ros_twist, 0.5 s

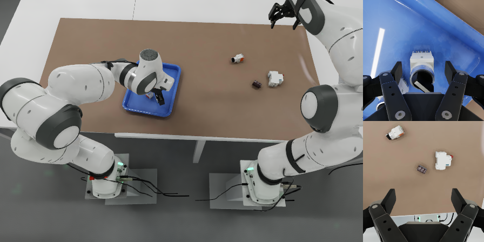R 531 -392 345, -1 -2 -100, -7 -100 2, 88. L 345 150 28, -1 -2 -100, -92 -38 2, 66. Camera -202 12 1022, 39 1 -92, 4 -100 0

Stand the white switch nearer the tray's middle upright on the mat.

right_twist: {linear: {x: 0.000, y: 0.000, z: 0.000}, angular: {x: 0.00, y: 0.00, z: 0.00}}
right_gripper: {position: 0.088}
left_twist: {linear: {x: -0.001, y: 0.000, z: 0.003}, angular: {x: 0.00, y: 0.01, z: 0.01}}
left_gripper: {position: 0.026}
